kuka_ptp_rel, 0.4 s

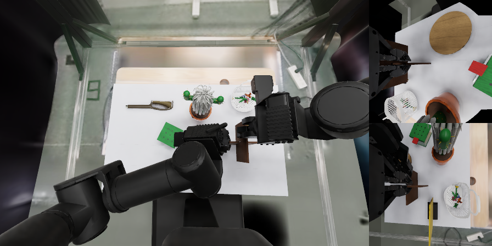R joints 78 -145 -31 -134 -155 -17 -46, 224 -147 163, -1 0 -100, 1 -100 0, 6. L joints -7 16 -68 -116 140 -66 55, 196 -98 108, 0 -45 -89, 100 1 0, 12. Camera 152 43 729, 19 4 -98, 3 -100 -3

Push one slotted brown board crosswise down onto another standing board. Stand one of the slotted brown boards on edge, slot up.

R: PTP_REL {A1 1.17, A2 -0.53, A3 0.15, A4 1.06, A5 0.47, A6 -0.30, A7 0.50}
R: GRIP(0.0)
L: GRIP(11.0)
